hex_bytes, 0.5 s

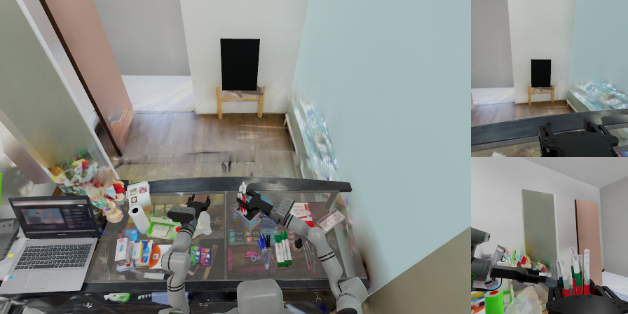R 32 898 602, -85 -1 53, 53 3 85, 47. L -156 937 620, 14 29 95, 99 -2 -14, 62. Camera 1091, 0 73 68, 100 0 0

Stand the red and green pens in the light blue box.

71C80D81B800800800F5E800800800800800800000
